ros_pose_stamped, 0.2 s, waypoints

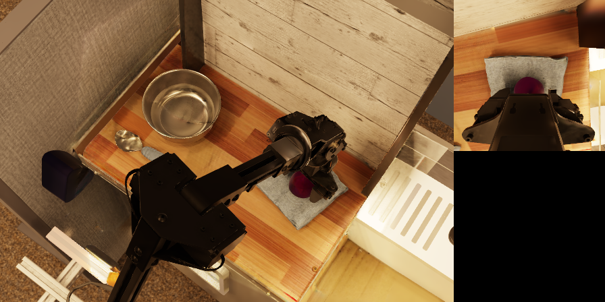R 347 -70 33, -3 1 -100, -20 -98 0, 48. Camera 32 -159 856, 32 23 -92, 58 -81 0
pose: {position: {x: 0.3474, y: -0.0697, z: 0.0331}, orientation: {x: -0.995, y: 0.101, z: 0.013, w: 0.004}}
gripper: {position: 0.0476}

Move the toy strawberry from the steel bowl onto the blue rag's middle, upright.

pose: {position: {x: 0.3499, y: -0.0700, z: 0.0704}, orientation: {x: -0.995, y: 0.104, z: -0.005, w: 0.004}}
gripper: {position: 0.0484}
